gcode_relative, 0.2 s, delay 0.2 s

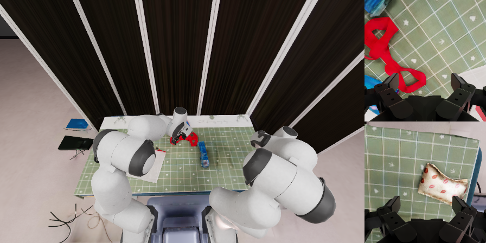R 324 -546 164, 0 1 -100, -99 -14 0, 85. L 488 17 135, 2 4 -100, -82 57 1, 85. Camera -94 2 1080, 63 -1 -78, 0 -100 2

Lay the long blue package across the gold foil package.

T2 G91 G1 X-24.1 Y-53.5 Z-13.7 A-0.9 B0.7 C-12.0 S84.8
